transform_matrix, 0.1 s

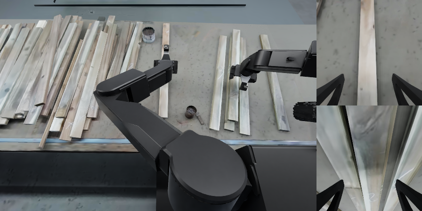R 513 -162 70, 21 -6 -98, 26 97 -1, 83. L 577 247 94, 65 -3 -76, -4 -100 0, 79. Camera -3 277 752, 45 1 -89, 1 -100 -1
right matrix: -0.944 0.256 0.208 0.513 0.249 0.967 -0.061 -0.162 -0.217 -0.005 -0.976 0.070; gripper: 0.083
left matrix: 0.759 -0.038 0.650 0.577 -0.027 -0.999 -0.026 0.247 0.651 0.002 -0.759 0.094; gripper: 0.079

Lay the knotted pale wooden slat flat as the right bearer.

right matrix: -0.943 0.258 0.209 0.513 0.250 0.966 -0.063 -0.161 -0.218 -0.007 -0.976 0.062
left matrix: 0.759 -0.038 0.650 0.577 -0.027 -0.999 -0.026 0.246 0.651 0.002 -0.759 0.094; gripper: 0.081
